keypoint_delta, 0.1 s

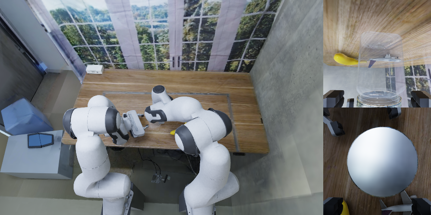R -28 1093 611, 1 100 0, -11 1 99, 78. L -139 1133 579, 88 25 40, -41 0 91, 78. Camera 1235, -1 86 52, 100 2 0

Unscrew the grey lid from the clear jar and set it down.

R493513505499501500499500500 L514506512501500500501500499
